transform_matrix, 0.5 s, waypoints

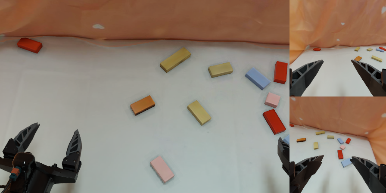R 358 -302 129, 79 20 -58, 27 -96 2, 79. L 354 193 125, 95 -16 -28, -16 -99 2, 79. Camera 94 0 793, 46 2 -89, 5 -100 0
right matrix: 0.551 0.265 0.791 0.358 0.171 -0.964 0.204 -0.302 0.817 0.023 -0.576 0.129; gripper: 0.079
left matrix: 0.277 -0.155 0.948 0.354 -0.022 -0.988 -0.155 0.193 0.961 0.022 -0.277 0.125; gripper: 0.079

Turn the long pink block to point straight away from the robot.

right matrix: 0.652 0.424 0.628 0.349 0.194 -0.894 0.403 -0.258 0.733 -0.141 -0.665 0.120; gripper: 0.044
